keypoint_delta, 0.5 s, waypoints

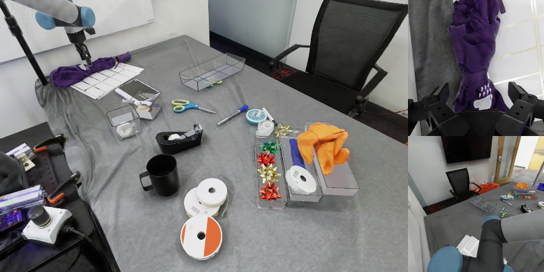R -624 541 1180, 0 100 0, 63 0 -78, 85. Camera 609, -3 68 74, 100 5 0

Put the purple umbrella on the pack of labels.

R493539495496501501502500494
